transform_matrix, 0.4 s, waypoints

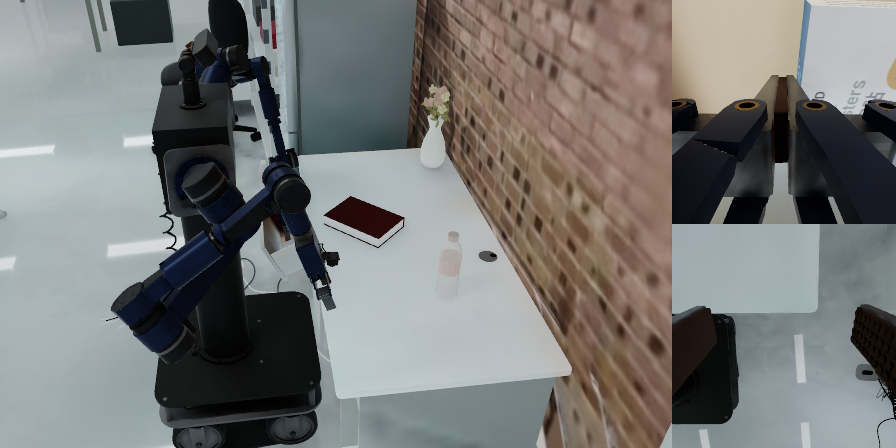R 239 -505 252, 29 1 -96, -1 -100 -1, 75. L 200 480 -287, 12 -8 -99, -1 -100 8, 0. Camera 105 -1553 1169, 12 82 -56, 99 -14 0
right matrix: 0.956 -0.010 0.294 0.239 -0.013 -1.000 0.010 -0.505 0.294 -0.014 -0.956 0.252; gripper: 0.075
left matrix: 0.992 -0.006 0.124 0.200 0.004 -0.997 -0.078 0.480 0.125 0.078 -0.989 -0.287; gripper: 0.000

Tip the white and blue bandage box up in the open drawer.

right matrix: 0.956 -0.009 0.295 0.241 -0.013 -1.000 0.010 -0.504 0.294 -0.014 -0.956 0.253
left matrix: 0.992 -0.009 0.124 0.199 0.001 -0.996 -0.085 0.467 0.124 0.084 -0.989 -0.287
